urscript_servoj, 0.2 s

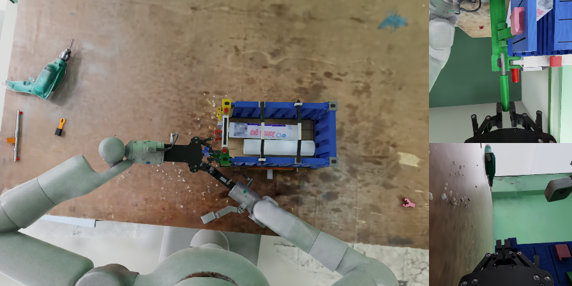R joints 23 41 -78 -105 -56 5 -19, 325 92 68, 47 88 0, 0 0 100, 4. L joints -93 75 104 -121 103 -1 36, 335 41 269, 12 -96 -24, 99 13 -1, 11. Camera 265 32 1150, 12 2 -99, 16 -99 0
servoj([0.3939, 0.7202, -1.3594, -1.8260, -0.9697, 0.0945, -0.3356]) # right
rq_move(241) # right
servoj([-1.6235, 1.3015, 1.8222, -2.1193, 1.7998, -0.0241, 0.6285]) # left
rq_move(215) # left

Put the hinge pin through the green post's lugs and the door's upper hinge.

rq_move(255) # right
servoj([-1.6062, 1.3128, 1.8323, -2.1226, 1.8177, 0.0092, 0.6174]) # left
rq_move(255) # left
